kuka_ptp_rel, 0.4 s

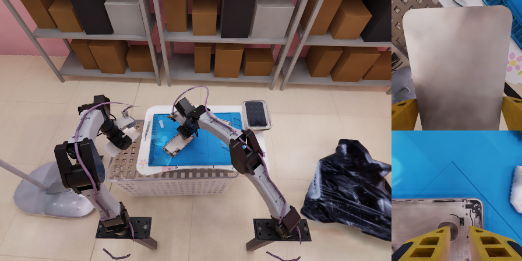R joints 41 147 132 -52 -3 -7, 431 85 36, 25 29 -92, 76 -65 0, 17. L joints 11 102 81 -63 8 52, 344 359 109, 11 -12 -99, -66 -75 1, 78. Camera -153 7 956, 54 2 -84, 2 -100 -2

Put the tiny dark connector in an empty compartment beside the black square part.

R: PTP_REL {A1 0.01, A2 1.47, A3 0.52, A4 0.91, A5 0.00, A6 0.01}
R: GRIP(15.9)
L: GRIP(75.5)
